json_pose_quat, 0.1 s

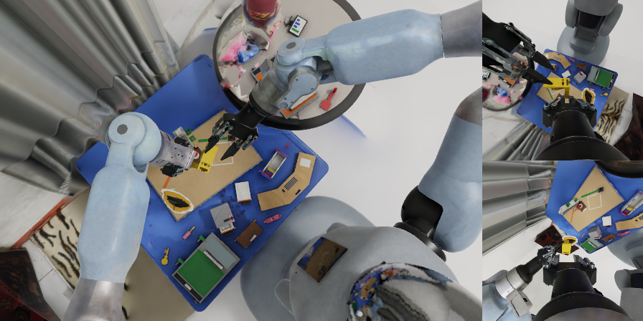R 417 -22 405, 10 76 -64, -78 -35 -53, 45. L 457 36 335, -17 -14 -98, -37 93 -6, 13. Camera 267 52 1304, 10 -11 -99, -73 -69 0
{"right": {"position": [0.417, -0.022, 0.405], "rotation": [0.398, -0.808, 0.410, 0.141], "gripper": 0.045}, "left": {"position": [0.457, 0.036, 0.335], "rotation": [0.098, 0.186, -0.976, 0.051], "gripper": 0.013}}

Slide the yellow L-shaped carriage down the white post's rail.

{"right": {"position": [0.419, -0.015, 0.400], "rotation": [0.398, -0.808, 0.411, 0.141], "gripper": 0.046}, "left": {"position": [0.457, 0.036, 0.336], "rotation": [0.096, 0.184, -0.977, 0.051], "gripper": 0.000}}
